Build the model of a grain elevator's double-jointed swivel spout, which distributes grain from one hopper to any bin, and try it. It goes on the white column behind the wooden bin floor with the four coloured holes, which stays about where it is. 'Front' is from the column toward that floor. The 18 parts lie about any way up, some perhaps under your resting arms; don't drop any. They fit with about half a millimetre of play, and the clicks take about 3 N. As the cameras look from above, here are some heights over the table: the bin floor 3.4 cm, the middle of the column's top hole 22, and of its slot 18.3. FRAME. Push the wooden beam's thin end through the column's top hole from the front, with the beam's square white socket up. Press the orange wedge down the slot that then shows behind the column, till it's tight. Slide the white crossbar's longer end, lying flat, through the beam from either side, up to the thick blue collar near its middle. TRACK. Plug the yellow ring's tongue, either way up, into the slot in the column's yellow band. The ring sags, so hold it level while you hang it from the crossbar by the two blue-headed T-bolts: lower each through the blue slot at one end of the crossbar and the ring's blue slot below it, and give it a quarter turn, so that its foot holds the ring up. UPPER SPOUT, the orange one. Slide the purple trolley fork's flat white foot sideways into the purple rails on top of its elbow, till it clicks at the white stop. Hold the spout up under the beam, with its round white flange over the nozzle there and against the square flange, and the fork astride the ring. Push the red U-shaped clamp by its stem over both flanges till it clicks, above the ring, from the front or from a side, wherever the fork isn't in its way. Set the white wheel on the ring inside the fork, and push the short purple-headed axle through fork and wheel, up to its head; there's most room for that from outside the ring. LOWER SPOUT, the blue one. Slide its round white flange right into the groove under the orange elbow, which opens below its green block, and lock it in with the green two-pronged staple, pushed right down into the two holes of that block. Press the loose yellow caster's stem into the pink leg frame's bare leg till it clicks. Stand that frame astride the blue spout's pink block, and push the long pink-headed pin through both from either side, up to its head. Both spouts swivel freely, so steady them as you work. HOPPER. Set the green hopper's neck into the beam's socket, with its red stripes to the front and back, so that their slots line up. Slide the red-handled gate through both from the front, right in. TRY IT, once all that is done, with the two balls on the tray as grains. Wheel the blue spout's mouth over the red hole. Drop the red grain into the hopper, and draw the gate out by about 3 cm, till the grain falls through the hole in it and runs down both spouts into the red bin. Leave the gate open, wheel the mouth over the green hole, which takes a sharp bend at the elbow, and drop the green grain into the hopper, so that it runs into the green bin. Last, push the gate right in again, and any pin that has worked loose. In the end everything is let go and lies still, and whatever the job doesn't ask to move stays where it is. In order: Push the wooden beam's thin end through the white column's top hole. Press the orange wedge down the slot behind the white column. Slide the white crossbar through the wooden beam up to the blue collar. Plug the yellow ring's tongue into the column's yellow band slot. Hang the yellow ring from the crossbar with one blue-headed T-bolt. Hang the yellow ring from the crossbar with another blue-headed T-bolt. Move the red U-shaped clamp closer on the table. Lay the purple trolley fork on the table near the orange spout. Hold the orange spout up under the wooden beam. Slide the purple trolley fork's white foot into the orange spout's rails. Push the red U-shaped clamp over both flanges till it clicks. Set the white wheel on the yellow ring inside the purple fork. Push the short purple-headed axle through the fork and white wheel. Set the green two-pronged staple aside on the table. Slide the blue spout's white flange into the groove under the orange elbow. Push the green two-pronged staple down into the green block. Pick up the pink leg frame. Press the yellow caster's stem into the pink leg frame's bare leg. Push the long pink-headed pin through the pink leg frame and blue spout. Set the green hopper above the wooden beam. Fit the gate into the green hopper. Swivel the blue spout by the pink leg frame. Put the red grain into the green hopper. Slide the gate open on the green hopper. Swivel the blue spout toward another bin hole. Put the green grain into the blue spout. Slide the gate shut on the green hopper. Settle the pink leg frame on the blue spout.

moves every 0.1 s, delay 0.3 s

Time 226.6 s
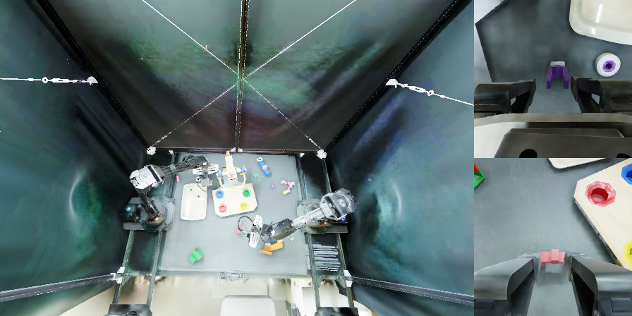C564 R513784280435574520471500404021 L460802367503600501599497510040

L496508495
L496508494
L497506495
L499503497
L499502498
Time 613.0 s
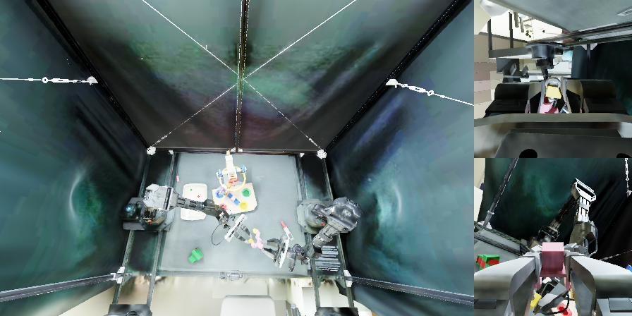C564 R532754260404481518475549416019 L525773267575531441438503422016

R498505504 L494508502
R498504504 L494508502
R498504504 L495507502
R498504504 L494508502
R499504503 L494507502
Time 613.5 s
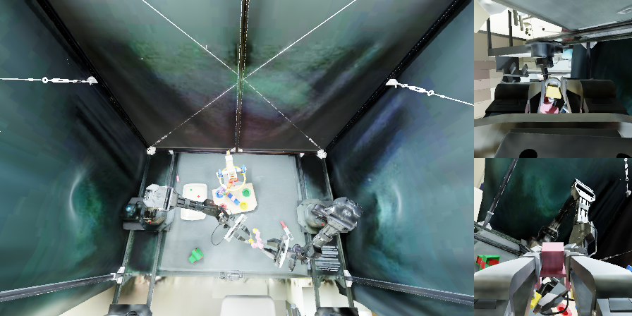C564 R532754260404481518475549416019 L525773267575530441438503422016

R499504503 L495507502
R498503504 L496505502
R499501503 L497505502
R499500502 L498503502
L500502503
R501500498 L500502503
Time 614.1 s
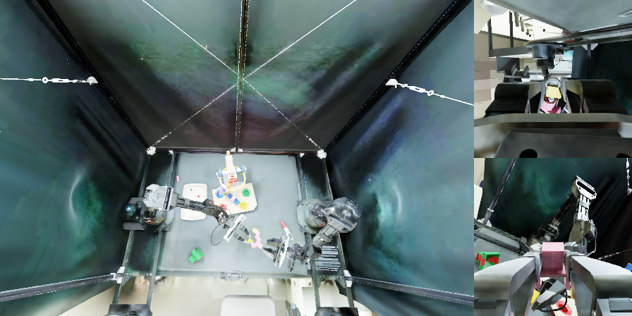C564 R532755261403482519474549417019 L524774266575530441438502422016

R501499498 L500502503
R501499498 L500502502
R501499498 L500503502
R501499498 L500502502
R501499498 L500502502
L500503502
L500503502
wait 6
L501500501
L502499500
L502498499
L503497498
L504495497
L504494496
L504493495
L504492494
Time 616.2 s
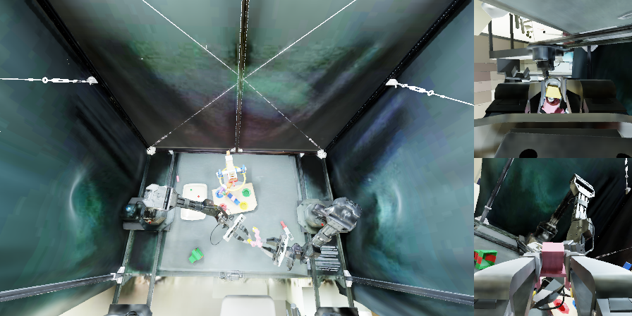C564 R532755262404483520474550417019 L524775267575532441438503422016

L504491494
L503492493
L503491492
L504490492
L503490491
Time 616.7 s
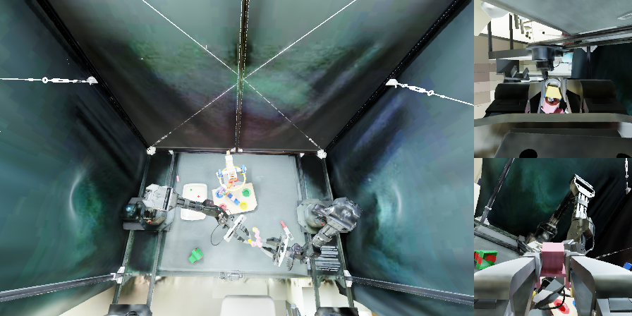C564 R532755261404482520474550417019 L524774266575532442438502422016

L503489492
L503489491
L503489490
L503490492
L502492492
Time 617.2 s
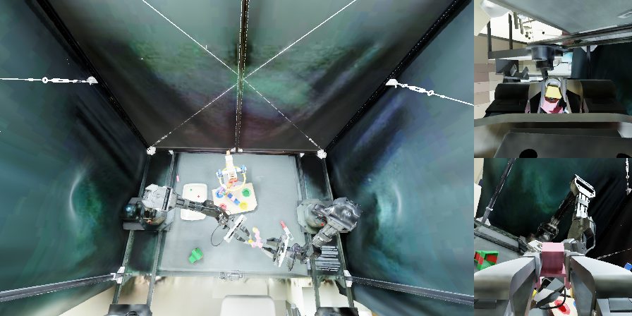C564 R532755261403482519474550417019 L525773266575532442438502421016

L502492492
L502491492
L502492492
L501493494
L501495495
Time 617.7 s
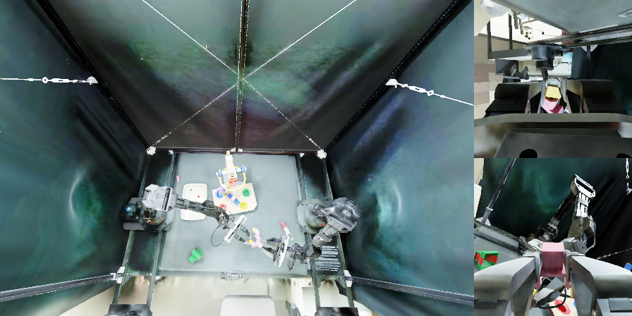C564 R532755261403482519474550417019 L525772265575532442438502421016

L501495496
R499501502 L500496496
R499502502 L500496497
R499502502 L500496497
L500495496
R500502501 L500495496
R499501502 L500494497
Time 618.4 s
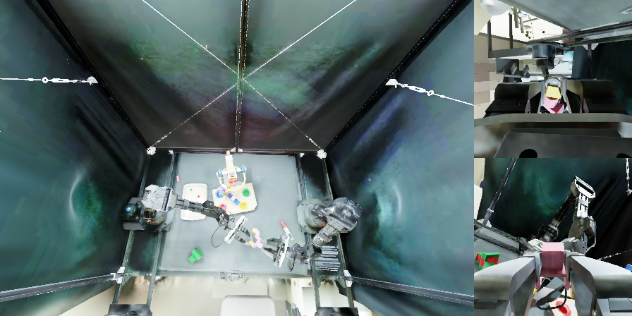C564 R532755260403482519475549417019 L526772264575532442438502422016

R499502502 L500495496
R499502501 L500495497
R499502502 L500495497
R499502502 L499497499
R499502502 L498499500
